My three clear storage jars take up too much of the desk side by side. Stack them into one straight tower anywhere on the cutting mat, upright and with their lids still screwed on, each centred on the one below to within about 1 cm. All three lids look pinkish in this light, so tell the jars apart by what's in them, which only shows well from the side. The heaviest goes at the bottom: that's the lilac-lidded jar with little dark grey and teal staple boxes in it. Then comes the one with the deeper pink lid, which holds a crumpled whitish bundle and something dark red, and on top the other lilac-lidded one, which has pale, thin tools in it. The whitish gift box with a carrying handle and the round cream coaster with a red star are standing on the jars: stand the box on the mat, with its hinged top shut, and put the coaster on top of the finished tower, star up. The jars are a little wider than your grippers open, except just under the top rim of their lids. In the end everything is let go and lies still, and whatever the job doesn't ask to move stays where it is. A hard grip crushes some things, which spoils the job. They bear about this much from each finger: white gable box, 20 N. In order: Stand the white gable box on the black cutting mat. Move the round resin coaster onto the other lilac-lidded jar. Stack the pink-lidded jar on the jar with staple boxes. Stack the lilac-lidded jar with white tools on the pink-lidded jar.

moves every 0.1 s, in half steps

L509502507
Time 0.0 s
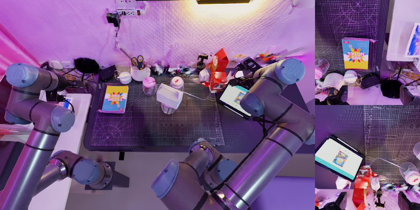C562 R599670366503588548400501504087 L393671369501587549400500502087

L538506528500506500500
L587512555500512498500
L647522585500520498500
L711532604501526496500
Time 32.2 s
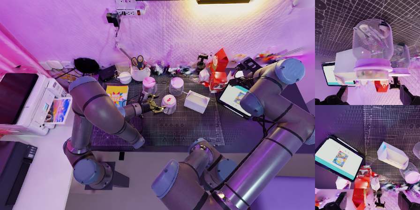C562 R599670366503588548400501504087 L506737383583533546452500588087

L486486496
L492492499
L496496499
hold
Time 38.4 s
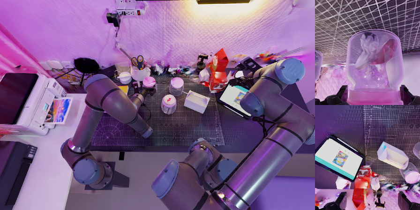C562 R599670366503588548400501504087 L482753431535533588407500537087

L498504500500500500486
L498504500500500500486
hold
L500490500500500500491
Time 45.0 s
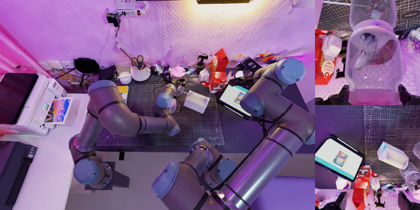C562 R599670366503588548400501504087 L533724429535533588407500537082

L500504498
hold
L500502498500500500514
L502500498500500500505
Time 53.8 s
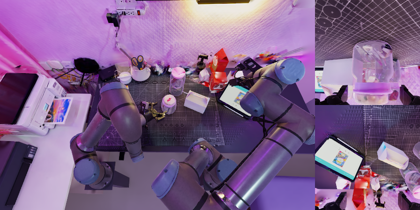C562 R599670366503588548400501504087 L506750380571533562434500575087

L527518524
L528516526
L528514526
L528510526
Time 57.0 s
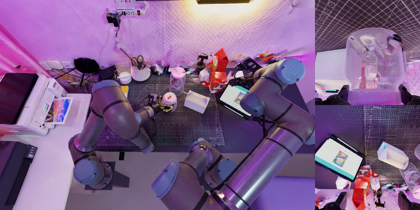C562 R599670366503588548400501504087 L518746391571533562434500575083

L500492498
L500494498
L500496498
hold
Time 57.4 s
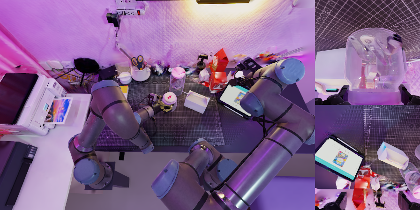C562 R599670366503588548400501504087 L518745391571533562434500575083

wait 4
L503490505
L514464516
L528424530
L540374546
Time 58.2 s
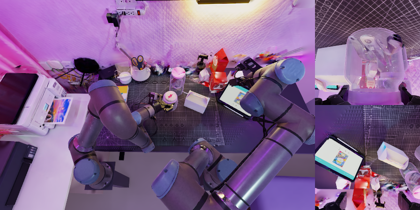C562 R599670366503588548400501504087 L519741392571533562434500575083

L542326559
L535284562
L522260558
L507254548
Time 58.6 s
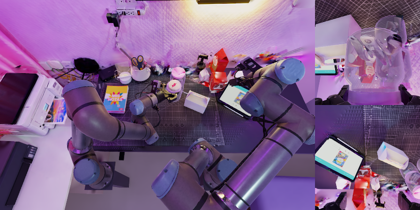C562 R599670366503588548400501504087 L524721398571533562434501575083

L493274533
L487322522
L486380512
L491428507
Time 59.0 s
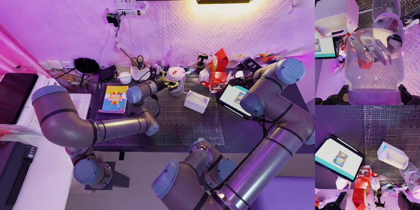C562 R599670366503588548400501504087 L524695402571533562434501575083

L493462505
L497482504
L497492504
L500496502
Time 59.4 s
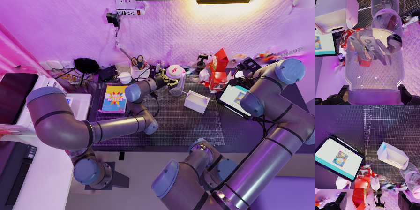C562 R599670366503588548400501504087 L523692402571533562434501575083

hold
hold
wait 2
L508500515
L530500555
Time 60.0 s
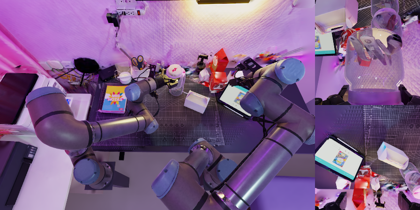C562 R599670366503588548400501504087 L523691402571533562434500575083

L555502607
L572510652
L575514675
L561518657
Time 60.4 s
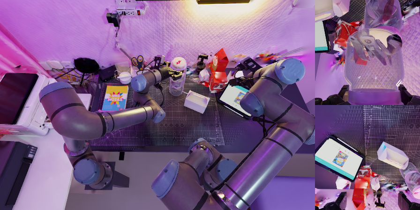C562 R599670366503588548400501504087 L531691418571532562434500575083

L542516613
L524514570
L512510538
L507508519
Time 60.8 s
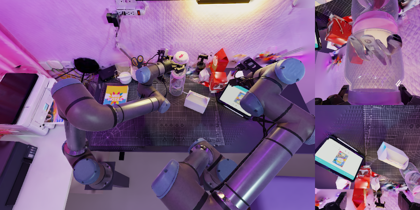C562 R599670366503588548400501504087 L535692429571532562434500575083

L503506507
hold
L499502494
L499500494
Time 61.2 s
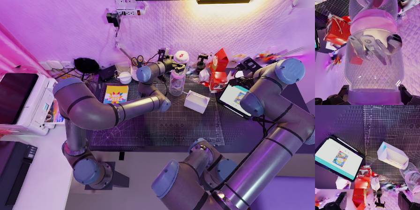C562 R599670366503588548400501504087 L535693431571533562434500575083

L499498494
L499498494
L499496494
L499494496
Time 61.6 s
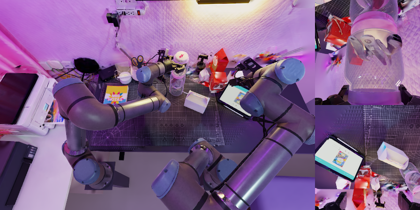C562 R599670366503588548400501504087 L535694430571533562434500575083

L500496498
hold
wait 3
L496506499
L490512497
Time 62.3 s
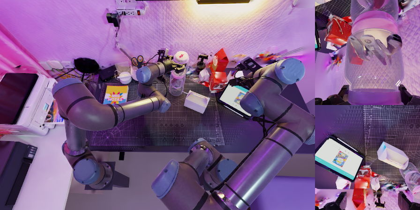C562 R599670366503588548400501504087 L535693430571532562434500575083

L490516497
L491522495
L490522497
L494520499
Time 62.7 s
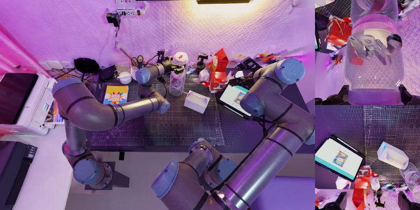C562 R599670366503588548400501504087 L534694429571532562434500575083

L494518499
L496516499
L496512499
L498510502
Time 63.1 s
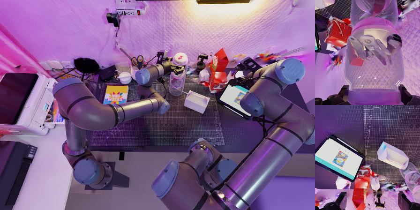C562 R599670366503588548400501504087 L534695429571532562434500575083

L498508502500500502514
L498508502
L498508502
L498506502
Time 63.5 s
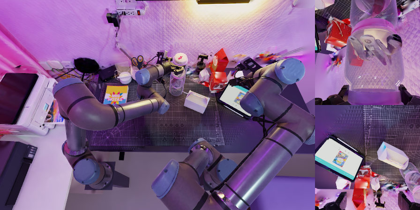C562 R599670366503588548400501504087 L534696429571532562434500575085

L500506500
L500504500
hold
hold
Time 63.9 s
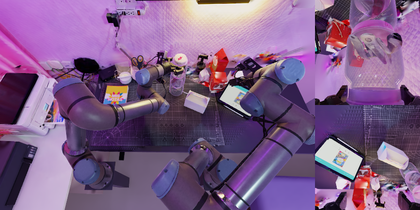C562 R599670366503588548400501504087 L534696429571533562434500575087

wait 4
L493500493
L486500488
L479500481
L472496474
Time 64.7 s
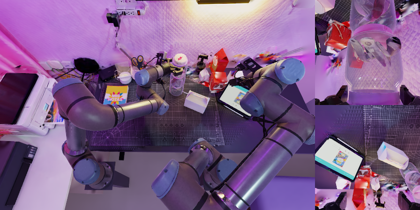C562 R599670366503588548400501504087 L532697428571533562434500575087

L475496478
L473494476
L473494476
L470492473
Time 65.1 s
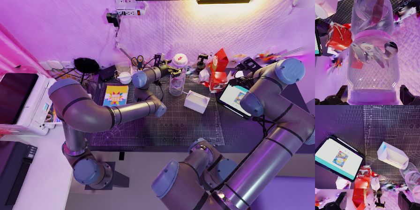C562 R599670366503588548400501504087 L529698425571533562434500575087

L468492471
L468492471
L468492471
L475492478
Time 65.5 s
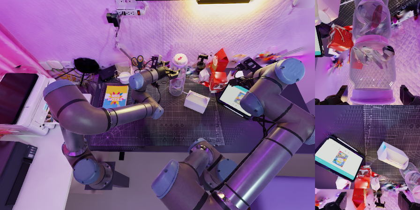C562 R599670366503588548400501504087 L525697422571533562434500575087

L479488479
L481484481
L482484483
L482476483
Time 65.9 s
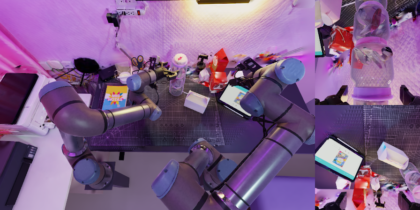C562 R599670366503588548400501504087 L523696420571533562434500575087

L482472483
L482466483
L482462483
L482460483
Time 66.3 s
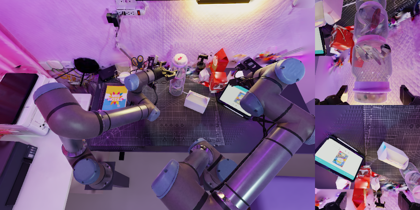C562 R599670366503588548400501504087 L520693418571533562434500575087

L482460483
L486468486
L491478491
L495486493
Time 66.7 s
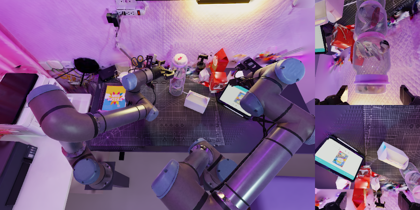C562 R599670366503588548400501504087 L519689416571533562434500575087

L497490495
L498494498
L500494498
L500496498
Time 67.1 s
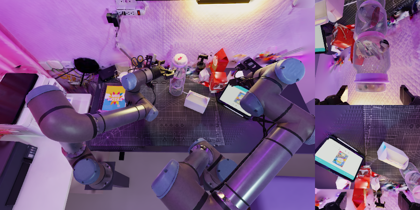C562 R599670366503588548400501504087 L518689416571533562434500575087

hold
hold
hold
hold
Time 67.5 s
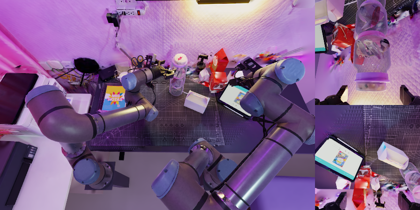C562 R599670366503588548400501504087 L519688416571533562434500575087

hold
hold
hold
hold
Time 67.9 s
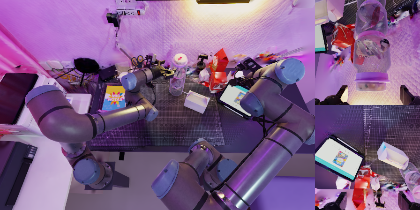C562 R599670366503588548400501504087 L519688416571533562434500575087

hold
hold
hold
hold
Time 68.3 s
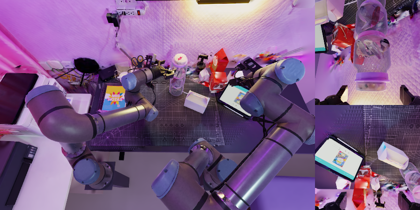C562 R599670366503588548400501504087 L519688416571533562434500575087

hold
hold
hold
hold
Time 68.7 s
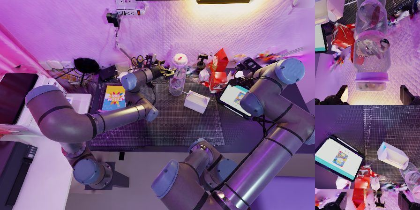C562 R599670366503588548400501504087 L519688416571533562434500575087

done
